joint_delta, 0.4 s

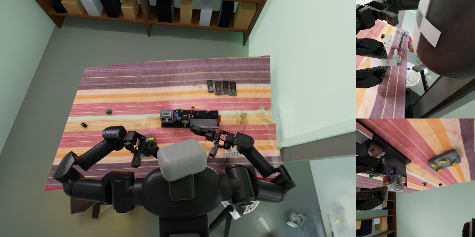R joints 16 -54 14 -117 47 -32 9, 334 -81 183, 42 85 -33, 27 23 93, 22. L joints -22 73 -45 -130 -4 -45 -55, 143 70 259, -39 -70 -60, -21 70 -68, 15. Camera 66 0 1286, 30 0 -96, -5 -100 -2

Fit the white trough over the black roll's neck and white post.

R522511494509483498466501 L502526513501547505530485
